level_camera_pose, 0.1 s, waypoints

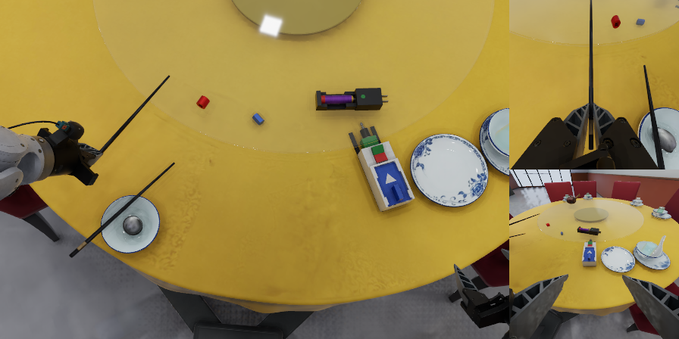R 360 736 89, -24 59 77, 96 1 28, 82. L -316 866 315, 32 87 38, 76 0 -65, 5. Camera 940, 0 95 31, 100 0 0
R590684272476559577596501528082 L421716329532587538576500435005

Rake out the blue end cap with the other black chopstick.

L421716329532587537576500435000
